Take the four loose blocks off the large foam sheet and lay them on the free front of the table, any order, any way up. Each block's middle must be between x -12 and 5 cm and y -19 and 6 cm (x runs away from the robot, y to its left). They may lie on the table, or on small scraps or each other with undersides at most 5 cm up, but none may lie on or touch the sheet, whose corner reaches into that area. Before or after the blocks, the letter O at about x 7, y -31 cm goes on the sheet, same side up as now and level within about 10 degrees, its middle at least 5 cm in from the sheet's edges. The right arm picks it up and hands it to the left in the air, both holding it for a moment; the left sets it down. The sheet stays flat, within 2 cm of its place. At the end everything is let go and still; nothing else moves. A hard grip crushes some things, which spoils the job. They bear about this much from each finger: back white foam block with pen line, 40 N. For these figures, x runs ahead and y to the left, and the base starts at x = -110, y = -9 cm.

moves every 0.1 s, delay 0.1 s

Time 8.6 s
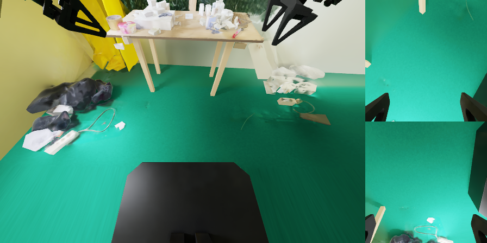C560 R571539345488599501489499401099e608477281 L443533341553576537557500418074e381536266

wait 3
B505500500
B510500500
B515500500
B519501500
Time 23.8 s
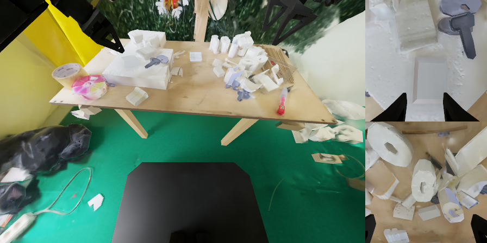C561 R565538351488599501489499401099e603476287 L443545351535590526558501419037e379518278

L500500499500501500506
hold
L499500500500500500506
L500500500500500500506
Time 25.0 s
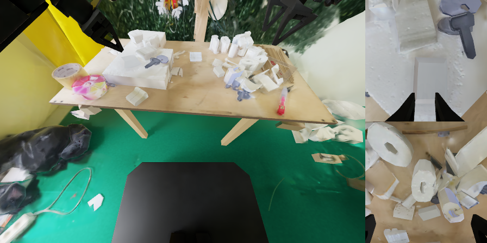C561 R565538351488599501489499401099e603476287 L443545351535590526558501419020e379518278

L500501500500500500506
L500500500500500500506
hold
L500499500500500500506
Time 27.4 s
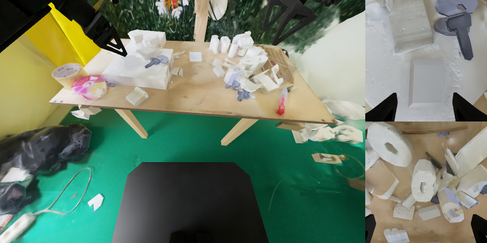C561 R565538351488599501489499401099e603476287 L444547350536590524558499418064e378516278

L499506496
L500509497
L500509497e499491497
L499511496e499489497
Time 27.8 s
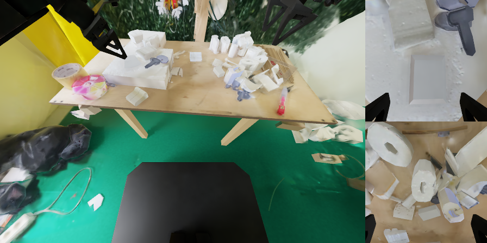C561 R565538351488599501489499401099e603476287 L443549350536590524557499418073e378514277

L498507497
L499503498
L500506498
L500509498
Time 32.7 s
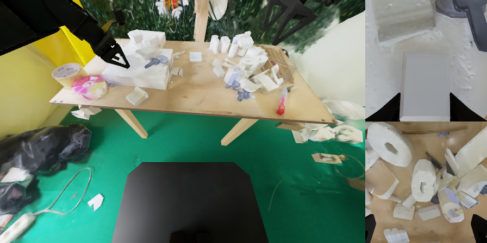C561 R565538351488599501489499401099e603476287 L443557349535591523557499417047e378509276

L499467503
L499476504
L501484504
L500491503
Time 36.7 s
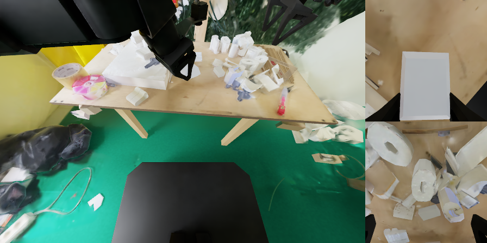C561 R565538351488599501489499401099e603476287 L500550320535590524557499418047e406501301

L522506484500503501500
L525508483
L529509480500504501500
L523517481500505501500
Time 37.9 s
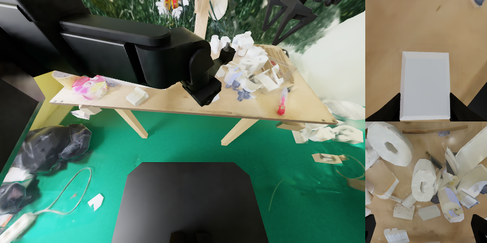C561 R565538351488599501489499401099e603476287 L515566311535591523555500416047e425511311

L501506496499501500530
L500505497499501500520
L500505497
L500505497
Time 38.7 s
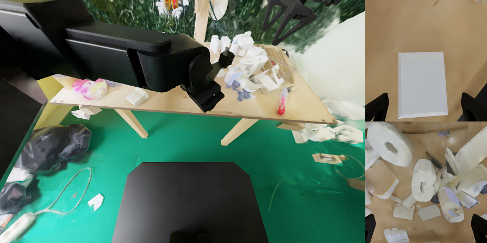C561 R565538351488599501489499401099e603476287 L515567310536591522554499416076e425512311

L496477497
L495463496
L490456503503499499500
L483460508502498499500
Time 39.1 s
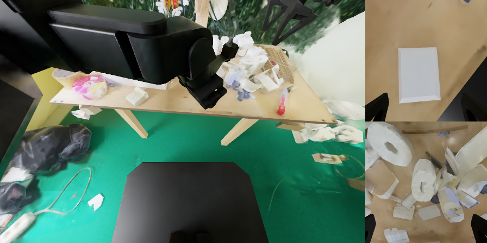C561 R565538351488599501489499401099e603476287 L514560308535591521553499415076e423508310

L476472516501497499500
L473479522502496499500
L476487521501495499500
L476488524501495499500
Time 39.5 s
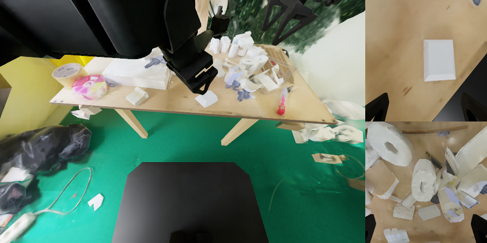C561 R565538351488599501489499401099e603476287 L505551313534591523555500417076e413503305

L474490525500496499500
L469489531500494499500
L479491522500494499500
L481491521501495499500
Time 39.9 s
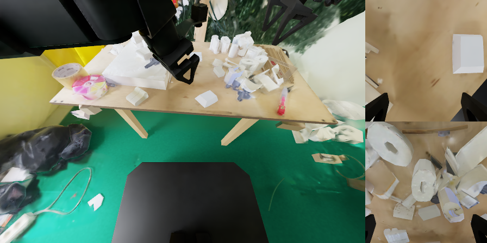C561 R565538351488599501489499401099e603476287 L496550322534591524559500419076e404503300

L478490522501497500500e483491486
L468489530501493500500e478490482
L476491523501494500500
L479495520500495499500
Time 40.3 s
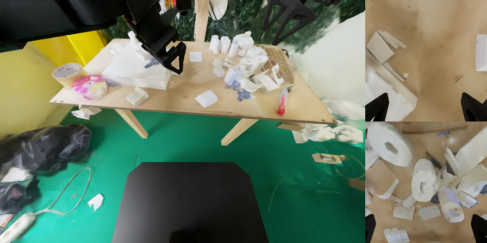C561 R565538351488599501489499401099e603476287 L488547329533591526562500421076e398501295

L476495521500497500500
L467494529500494500500
L476495521500494500500
L478495520500495500500
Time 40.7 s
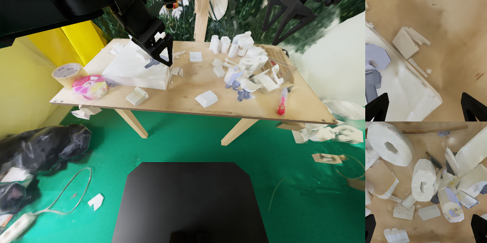C561 R565538351488599501489499401099e603476287 L480546337532591527564500423076e393501292

L475494522500496500500
L466493530500493499500e490492488
L475494522500494499500e493490491
L476492520500495500500
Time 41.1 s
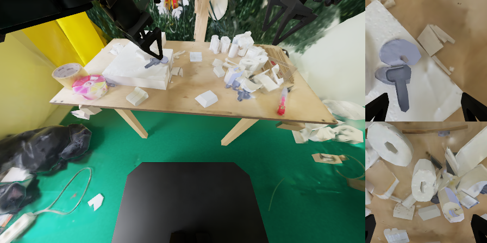C561 R565538351488599501489499401099e603476287 L472545344531591528567499426076e391501289

L475492522500496500500
L468493527500494500500
L475493520500494500500
L480493516501495500496
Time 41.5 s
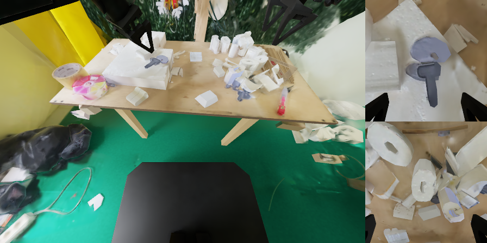C561 R565538351488599501489499401099e603476287 L464544352530591529570499428076e389500287

L483493514
L482494515501497499500
L482494514500496500500
L485495510500497500500e500490497
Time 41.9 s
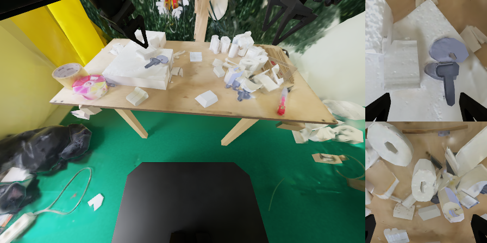C561 R565538351488599501489499401099e603476287 L459543356530591529571499430072e389499287

L488495509e500489497
L489493507501497500500
L490494507501497500500
L491495506
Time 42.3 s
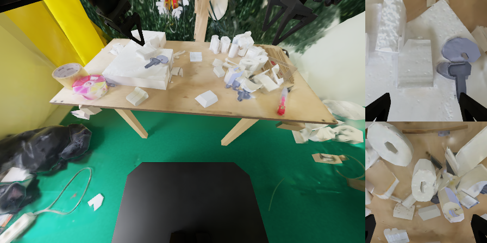C561 R565538351488599501489499401099e603476287 L456543359529591530572500431072e389497287

L489495507
L492495505
L494495503
L496496502
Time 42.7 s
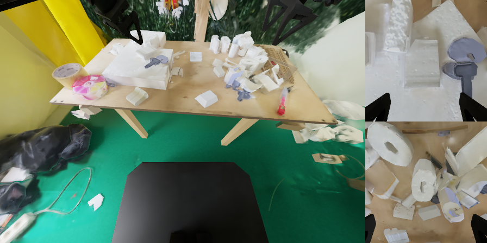C561 R565538351488599501489499401099e603476287 L455542361529591530573500431072e389497287

L496496502
L496496501
L496496501
L497496501
L497497501
hold
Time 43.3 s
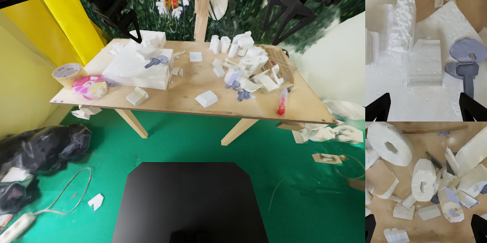C561 R565538351488599501489499401099e603476287 L454542361529591531573500432072e389497286

hold
hold
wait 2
L503507502
L506515505
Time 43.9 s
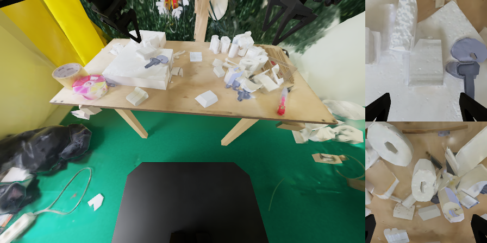C561 R565538351488599501489499401099e603476287 L454541361529591531573500432072e389497286

L510525508499500499500
L512535509
L515535508
L515530507
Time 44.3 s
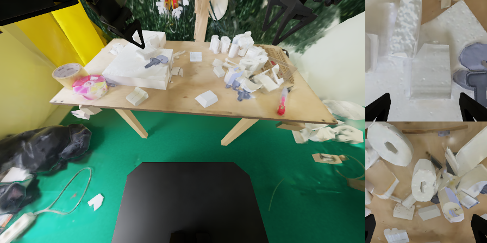C561 R565538351488599501489499401099e603476287 L455549364530590532574499433072e390500289

L511522506
L509519504
L508512501499501500495
L507508500499501500495
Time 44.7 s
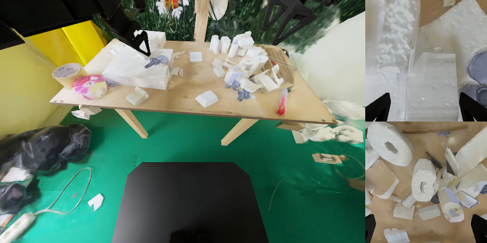C561 R565538351488599501489499401099e603476287 L457556367529590532574499433071e393502292

L507505499499501500492
L507505499499501500492
L508505499499502500492
L507505499499502500492
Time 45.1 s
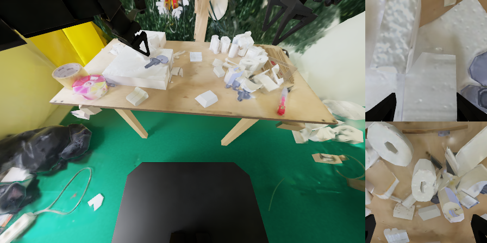C561 R565538351488599501489499401099e603476287 L457556367529590531574499433059e393503292

L505504499500501500492
L502502499500500500492
L502501499500501500492
L501500499500500500492
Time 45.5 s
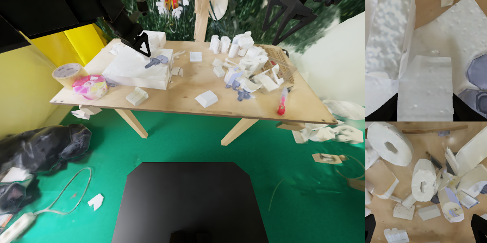C561 R565538351488599501489499401099e603476287 L458557367530590531574499433049e394503293

L501500500500500500492
L501500499500501500495
L501500500500500500495
L500494497500500500506
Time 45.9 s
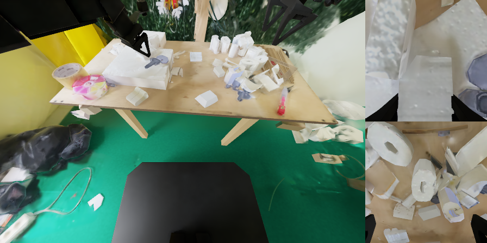C561 R565538351488599501489499401099e603476287 L458557367530590531574499433048e394503293

L499489494
L499476492
L498465492
L497469498e493493492
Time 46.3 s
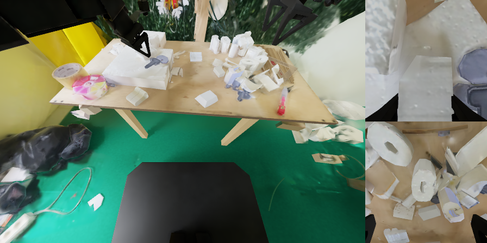C561 R565538351488599501489499401099e603476287 L459555364528592528573499431048e394502292

L495481501503499499500e494499494
L495495500
L495500499
L494498499
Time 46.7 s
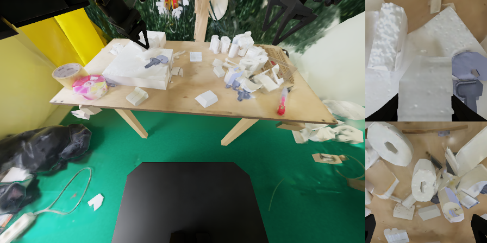C561 R565538351488599501489499401099e603476287 L460549364529591530572499431048e393501291

L494498500
L495498500
L498498500
L499498500
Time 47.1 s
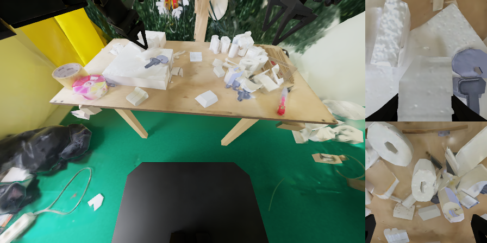C561 R565538351488599501489499401099e603476287 L458549364529591530573499432048e392501291

L499498500
L500498500
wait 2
L505499497
L510500493500501500500
L522501484500505500500
L531501479500506500500
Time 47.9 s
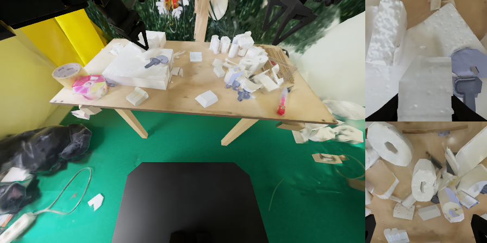C561 R565538351488599501489499401099e603476287 L460549362529591530573499432048e392501291

L531501480500506500500
L533501479500507500500
L537501477500507499500
L539501475500508499500
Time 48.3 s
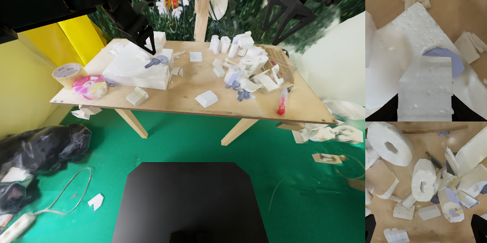C561 R565538351488599501489499401099e603476287 L468550355530591529570500429048e393501291

L539502474500508500500
L539502474500507500500
L538502474499508500500
L539502473499508500500
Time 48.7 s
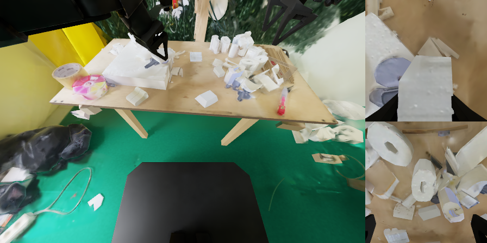C561 R565538351488599501489499401099e603476287 L480550347532591528566500424048e397501295

L538502474499507500500
L538502473500508500500e519506515
L537505473500508500500e520508515
L537509473499508499500
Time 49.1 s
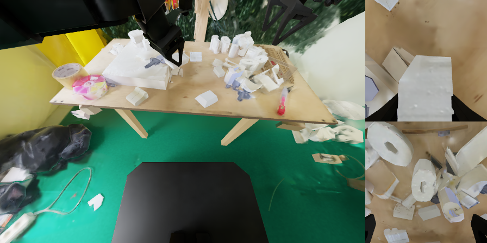C561 R565538351488599501489499401099e603476287 L492550339534590526560500420048e403501299

L529510478498506500500
L522515484499505500500
L517522487499504500500
L512531489498503501500
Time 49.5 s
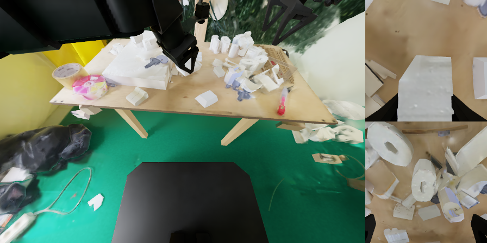C561 R565538351488599501489499401099e603476287 L501553333536590525556500417048e408503303

L507535491498502502500
L504529495
L504523495e504516504
L504516496e504513503
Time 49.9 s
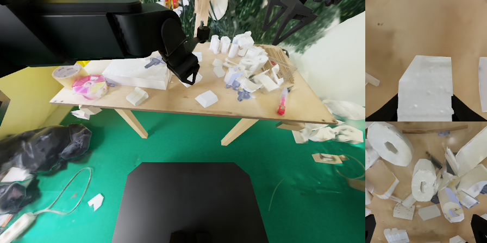C561 R565538351488599501489499401099e603476287 L502563331536590524555500417048e410508305

L505514495
L505507497500502500530
L504505498500502500530
L504504497499501500520
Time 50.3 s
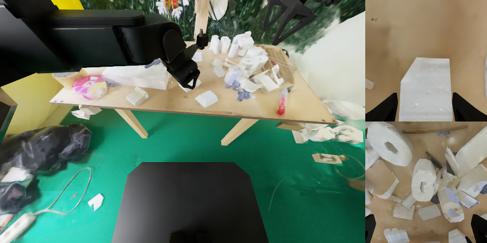C561 R565538351488599501489499401099e603476287 L503566331536590524555500416066e410511305

L504504497
L504504497
L503504497
L503503497
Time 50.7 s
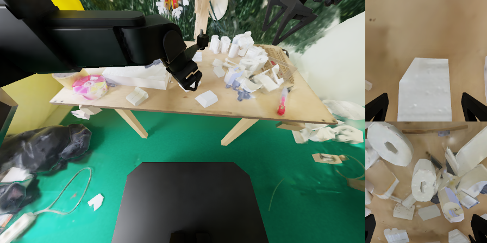C561 R565538351488599501489499401099e603476287 L503566331536590523554500416077e410511305

L501497498
L500492498
L497477497
L494465496
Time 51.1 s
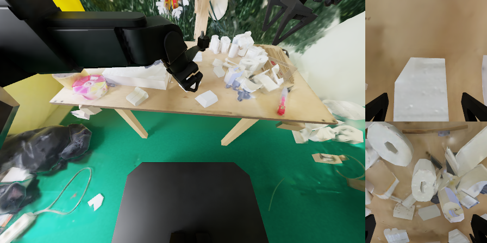C561 R565538351488599501489499401099e603476287 L503566329535591521554499416077e410511305

L491455505
L485458510501499500500
L478468522500497502496
L476473533500496502500
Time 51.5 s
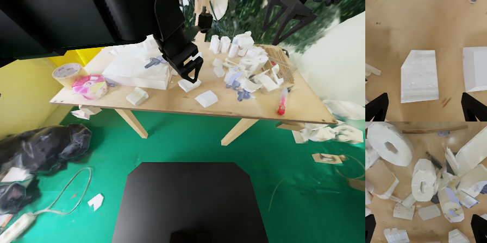C561 R565538351488599501489499401099e603476287 L501554329534592519551499414076e408504303

L479482530500495501500
L478485532500495501494
L476487532499497502495
L473485539499494501500
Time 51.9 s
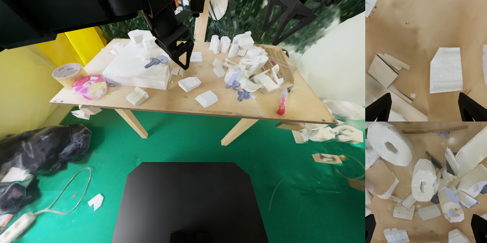C561 R565538351488599501489499401099e603476287 L495549338531593518551500414068e406501301

L471486540499494502495e497483494
L471486539499495502495e501480495
L470486540500494504500
L472489538498494503495
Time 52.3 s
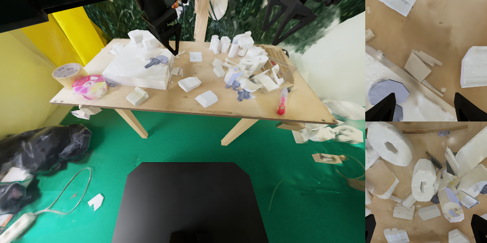C561 R565538351488599501489499401099e603476287 L486545350528595517553499415061e407497300

L474490537498495503495
L477489536499496503500e514484503
L477487536499496503495e517481503
L474486537500496504495
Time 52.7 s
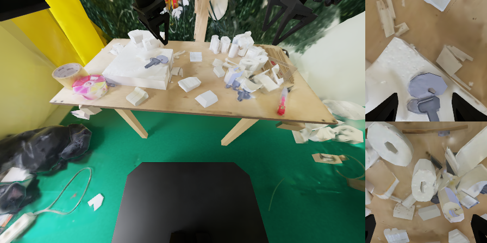C561 R565538351488599501489499401099e603476287 L477543362523596513555499417055e410494301

L476487535499495502500
L483492524499496501500
L486493520499496501495e516486503
L487494517499498501495e518484502
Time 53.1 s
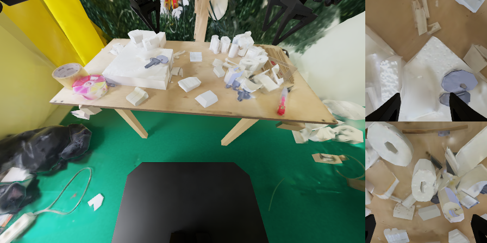C561 R565538351488599501489499401099e603476287 L471540373520597512557498418050e416491303

L484491520501497504500
L488489516501497501500
L490493513
L493494510e514490501
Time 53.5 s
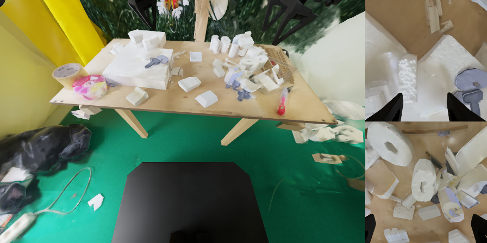C561 R565538351488599501489499401099e603476287 L467539378517598512558499418046e421488305

L494495509500498501500e515488501
L489493510501498504500
L492490509
L493492508501498500500
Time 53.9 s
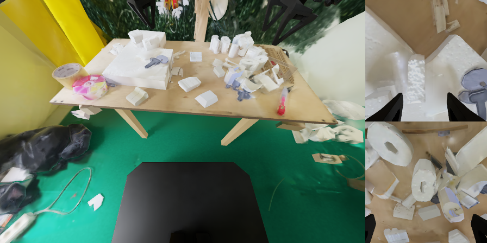C561 R565538351488599501489499401099e603476287 L465539381516598511558499419046e426486306

L496494505e509494500
L499496503e508494500
L496495502
L498492502
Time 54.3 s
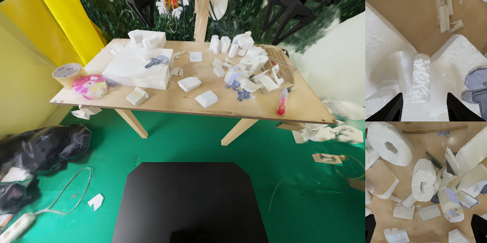C561 R565538351488599501489499401099e603476287 L464539382517598510559498419046e428486306

L498493502
L498494502
L498495502
L499497501
